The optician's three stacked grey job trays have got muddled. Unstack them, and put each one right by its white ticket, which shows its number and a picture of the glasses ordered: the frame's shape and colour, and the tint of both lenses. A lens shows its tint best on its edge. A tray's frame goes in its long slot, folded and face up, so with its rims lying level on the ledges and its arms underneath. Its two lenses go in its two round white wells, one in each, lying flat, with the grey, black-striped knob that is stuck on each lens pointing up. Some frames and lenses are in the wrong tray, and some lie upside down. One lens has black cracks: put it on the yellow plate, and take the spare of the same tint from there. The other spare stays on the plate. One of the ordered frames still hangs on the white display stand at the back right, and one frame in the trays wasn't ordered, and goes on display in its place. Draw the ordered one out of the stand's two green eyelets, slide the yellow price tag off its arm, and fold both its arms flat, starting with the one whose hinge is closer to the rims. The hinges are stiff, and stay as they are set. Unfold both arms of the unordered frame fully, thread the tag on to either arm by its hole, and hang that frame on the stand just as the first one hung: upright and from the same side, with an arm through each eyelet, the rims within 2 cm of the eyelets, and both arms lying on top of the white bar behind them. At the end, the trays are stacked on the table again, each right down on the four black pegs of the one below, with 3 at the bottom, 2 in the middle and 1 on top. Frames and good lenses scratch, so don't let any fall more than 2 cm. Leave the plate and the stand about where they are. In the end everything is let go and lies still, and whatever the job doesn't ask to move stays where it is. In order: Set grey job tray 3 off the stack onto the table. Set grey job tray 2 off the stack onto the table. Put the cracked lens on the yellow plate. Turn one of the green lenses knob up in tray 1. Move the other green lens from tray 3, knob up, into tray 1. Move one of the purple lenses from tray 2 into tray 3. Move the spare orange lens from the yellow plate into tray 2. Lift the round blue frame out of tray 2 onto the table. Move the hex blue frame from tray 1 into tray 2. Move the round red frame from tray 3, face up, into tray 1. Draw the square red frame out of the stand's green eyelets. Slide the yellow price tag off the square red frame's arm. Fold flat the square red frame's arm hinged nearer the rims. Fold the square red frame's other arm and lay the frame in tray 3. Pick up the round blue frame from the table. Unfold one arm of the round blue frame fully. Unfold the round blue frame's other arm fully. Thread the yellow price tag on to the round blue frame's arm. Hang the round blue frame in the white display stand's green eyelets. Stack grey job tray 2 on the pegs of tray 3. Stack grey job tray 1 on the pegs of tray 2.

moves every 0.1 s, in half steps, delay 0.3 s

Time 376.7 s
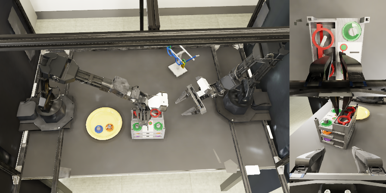C559 R539768397412532465463500593062 L503770384525597500503499400013

L505414498499502491500
L494394498500500494500
L478396501
L469404504
L476442502
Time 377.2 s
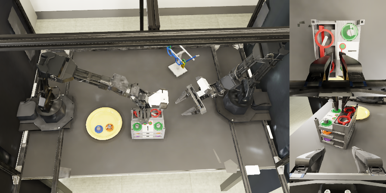C559 R539768397412532465463500593062 L503763384527596500503499400013

L487474500500502500500
L494498498
L494506498499502502500
L496506499
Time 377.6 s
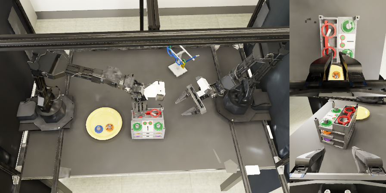C559 R539768397412532465463500593062 L499751385527596500504499400013

L496504499
L498502499
hold
hold
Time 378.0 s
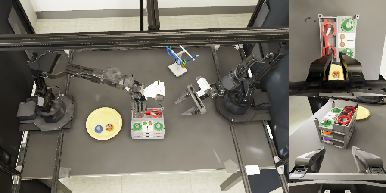C559 R539768397412532465463500593062 L499751384527596500503499400013

L496502501
hold
hold
hold
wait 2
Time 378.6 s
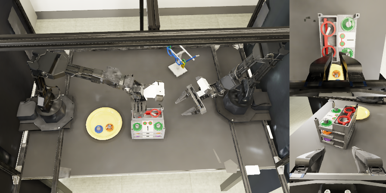C559 R539768397412532465463500593062 L498751384526597500503499400013

hold
hold
hold
hold
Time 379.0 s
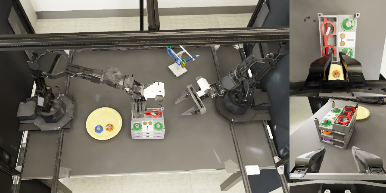C559 R539768397412532465463500593062 L498752384526597500503499400013

hold
hold
hold
hold
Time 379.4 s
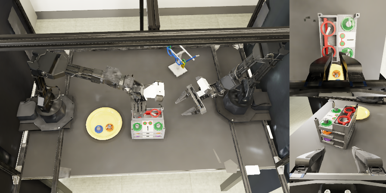C559 R539768397412532465463500593062 L498752384526597500503499400013

hold
hold
hold
hold
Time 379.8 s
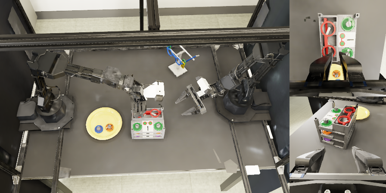C559 R539768397412532465463500593062 L498751384526597500503499400013

done
